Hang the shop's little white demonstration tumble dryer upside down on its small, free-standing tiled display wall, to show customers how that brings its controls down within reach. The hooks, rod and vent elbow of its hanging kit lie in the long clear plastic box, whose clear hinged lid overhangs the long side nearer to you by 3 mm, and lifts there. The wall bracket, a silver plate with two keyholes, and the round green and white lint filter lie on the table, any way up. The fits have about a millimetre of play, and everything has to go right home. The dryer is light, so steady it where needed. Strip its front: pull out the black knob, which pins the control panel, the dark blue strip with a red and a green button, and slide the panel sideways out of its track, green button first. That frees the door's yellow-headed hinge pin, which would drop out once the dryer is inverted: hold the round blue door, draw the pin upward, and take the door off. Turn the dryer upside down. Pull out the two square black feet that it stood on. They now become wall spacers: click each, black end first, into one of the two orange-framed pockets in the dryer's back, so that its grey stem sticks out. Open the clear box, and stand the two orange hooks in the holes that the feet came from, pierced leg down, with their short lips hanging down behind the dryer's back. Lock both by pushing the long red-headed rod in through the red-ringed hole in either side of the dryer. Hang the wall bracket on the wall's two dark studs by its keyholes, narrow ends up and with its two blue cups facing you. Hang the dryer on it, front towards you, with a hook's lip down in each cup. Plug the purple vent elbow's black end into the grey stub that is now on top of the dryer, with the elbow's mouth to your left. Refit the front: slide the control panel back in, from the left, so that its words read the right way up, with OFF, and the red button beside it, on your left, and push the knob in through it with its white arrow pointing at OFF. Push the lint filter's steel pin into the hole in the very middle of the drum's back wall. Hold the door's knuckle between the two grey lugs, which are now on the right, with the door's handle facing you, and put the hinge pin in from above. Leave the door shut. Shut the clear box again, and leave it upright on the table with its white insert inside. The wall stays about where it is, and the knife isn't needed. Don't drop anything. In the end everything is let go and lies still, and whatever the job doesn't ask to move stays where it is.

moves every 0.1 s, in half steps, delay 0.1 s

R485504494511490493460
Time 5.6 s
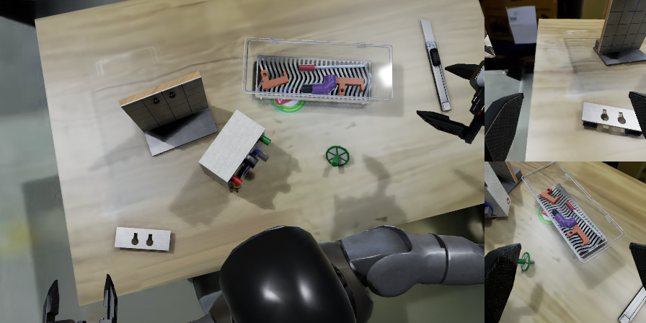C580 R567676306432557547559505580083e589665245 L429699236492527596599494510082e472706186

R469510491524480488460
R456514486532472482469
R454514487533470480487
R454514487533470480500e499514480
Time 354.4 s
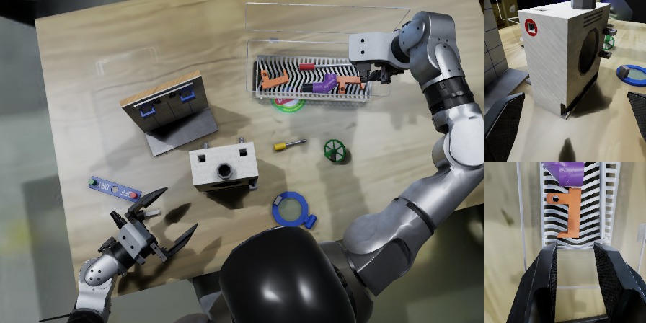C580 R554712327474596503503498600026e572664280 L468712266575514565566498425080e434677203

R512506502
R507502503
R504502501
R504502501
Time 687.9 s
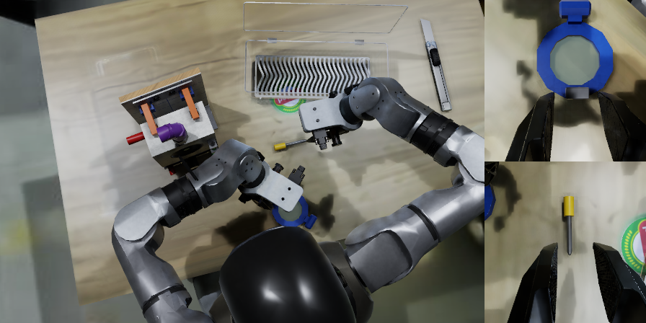C580 R524719299446583487478501597026e578665273 L512728268543586471446499416033e456680255

L504510501
L504510501
L504508501
L501504503
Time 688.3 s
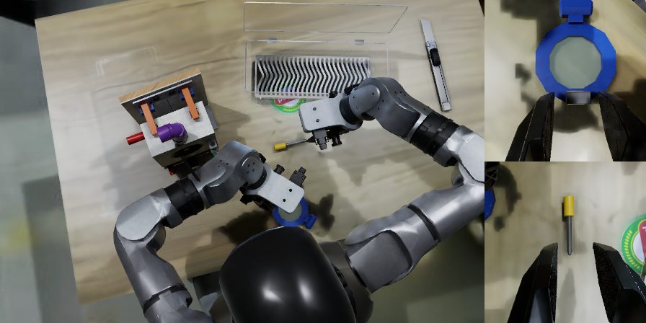C580 R524719299446583487478501597026e578665273 L513729268543586471446499416033e456681255

hold
hold
hold
L499500502502500501468
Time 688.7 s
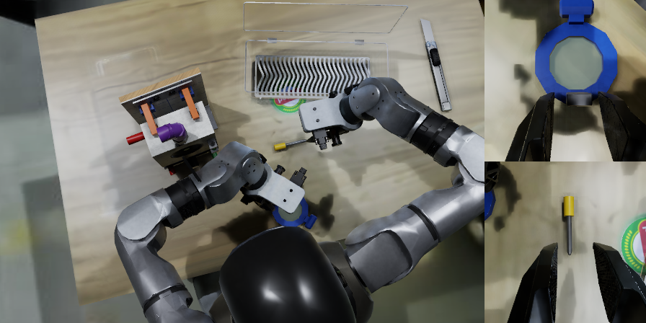C580 R524719299446583487478501597026e578665273 L513730268543586472446499416033e456681255

L499500502502500501468
L502500501502500501482
L502500501503500499484
L502500501502500501484
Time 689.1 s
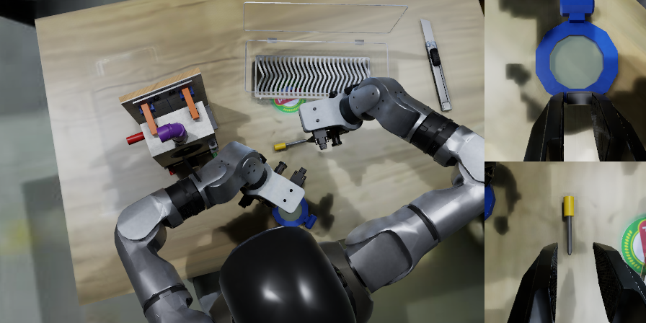C580 R524719299446583487478501597026e578665273 L513730268542586472446499416018e456681255

L502500501500502500484
hold
hold
hold
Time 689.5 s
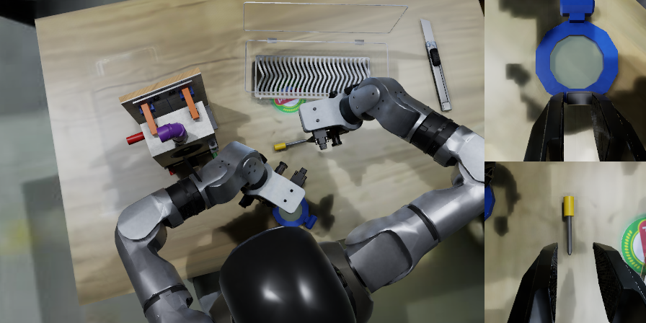C580 R524719299446583487478501597026e578665273 L513730268542586472446499416018e456681255

hold
L497488501503500497490
L497476501504500495490
L500464500505500493490
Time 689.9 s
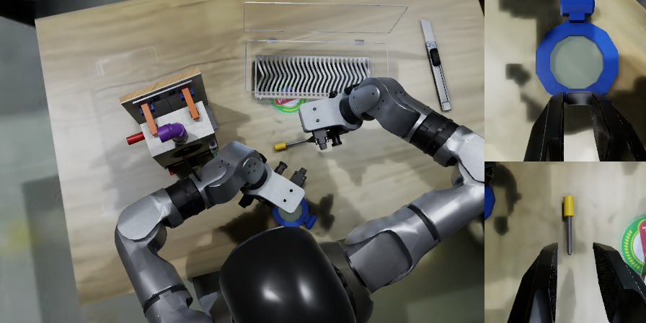C580 R524719299446583487478501597026e578665273 L513729268543586472445500416018e456681255

L501458503505500491490
L500458500504502491490
L496466500510504478490
L491474501517504466490
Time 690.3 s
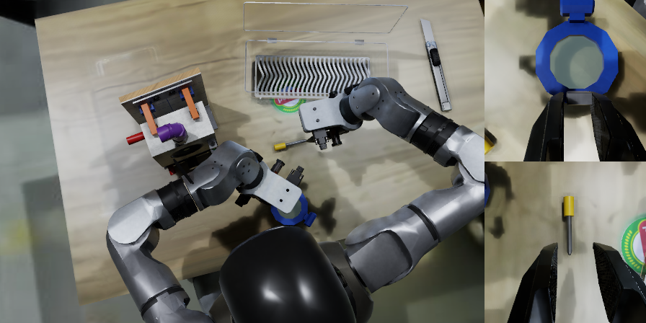C580 R524719299446583487478501597026e578665273 L512724269546585476446505416018e453680253

L491478501524506458490
L490480503529506457490
L490480503531506456490
L487480506531504456490
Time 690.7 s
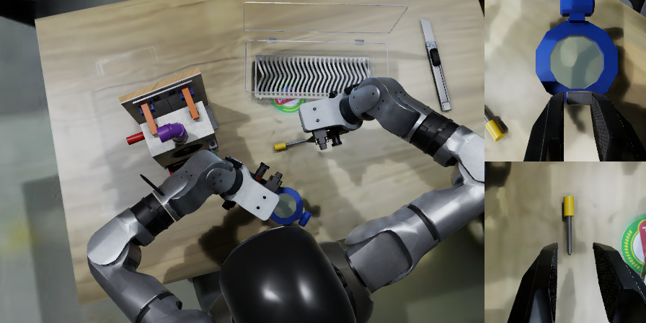C580 R524719299446583487478501597026e578665273 L508723269564575485450526418018e445683245

L487478506533504457490
L481478510533500459490
L478478509532496461490e489530449
L478476509532494461490e495532451
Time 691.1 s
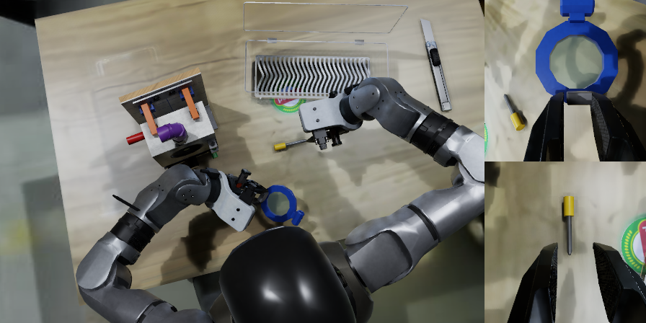C580 R524719299446583487478501597026e578665273 L505721270580560497459551424018e441687236

L472474511536488462490
L470474512537486465490
L469476508535484468490
L469476508535482470490
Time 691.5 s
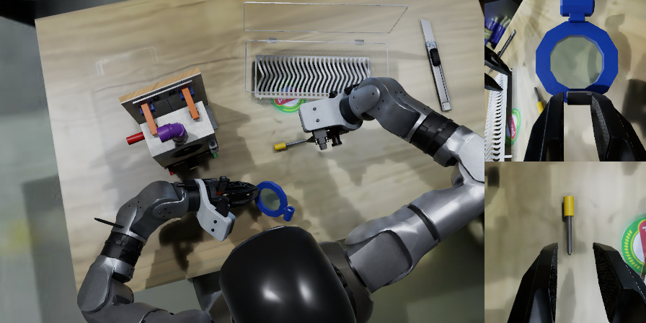C580 R524719299446583487478501597026e578665273 L501719271591540513478571433018e440692228

L477480504522486481490
L478480507523484483490
L474480507526480482490
L477484504521484484490
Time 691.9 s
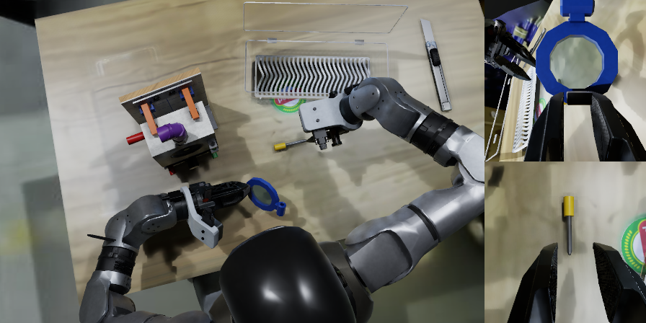C580 R524719299446583487478501597026e578665273 L497717272593526528494582443018e441695222

R496504499 L474482505522482487490
R493508497 L473480505526476486490
R494508498 L478484502521480491490
R496510494 L477480504524478494490
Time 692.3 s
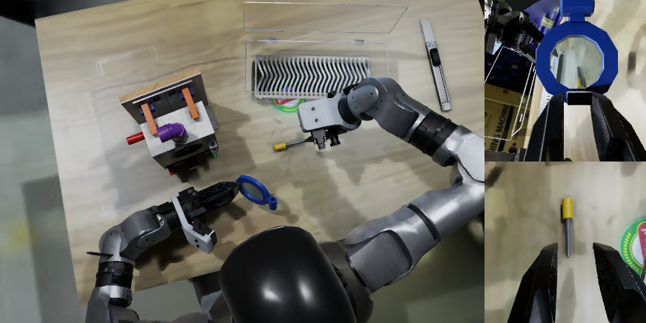C580 R524719300445583487478501598026e578666274 L492716273589514542508588454018e442698216

R494510493 L474476505528474493490
R496508494 L480484503521478495490
R495510496 L479480505523476500490
R493512495 L477478504526472499490
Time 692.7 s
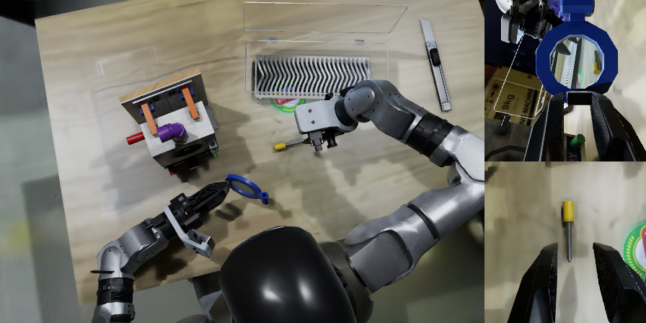C580 R523721299446583487478501598026e577667274 L488714274583506556515593467018e444700209

R489512494 L471476504529464502490
R490512492 L470474506530464505490e536518449
R490514492 L470474506529462509490e540518449
R492514493 L468474505527460512490
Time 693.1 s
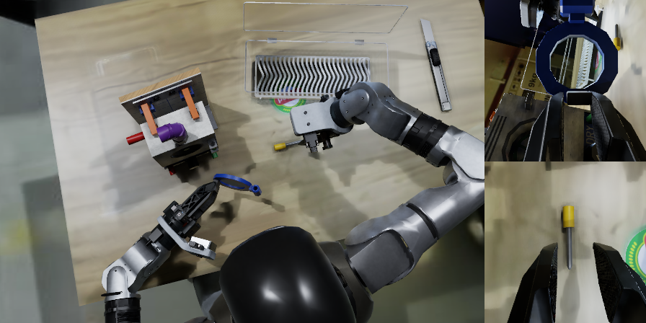C580 R521722299445583487478501598026e577669275 L483713275569498572519597484018e449702201

R492514493 L467476503524460515490
R491512495 L471476502522464515490
R494510493 L482480502515474510490
R494508493 L485484501511478511490
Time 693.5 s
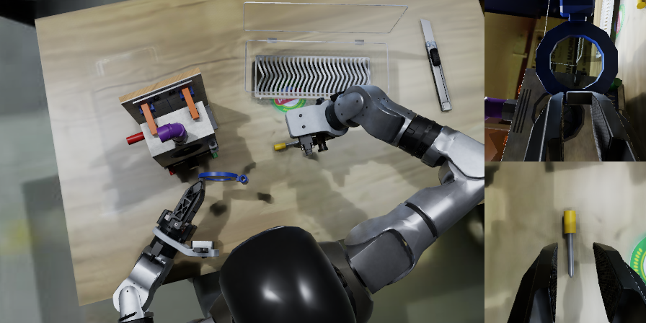C580 R519724298446583487478501598026e576671275 L477710276550494586513599499018e456704193

R494508493 L485484499507478509490
R494510493 L486484497507476509490
R496508494 L493486497504484506490
R496506494 L495490496500486504490
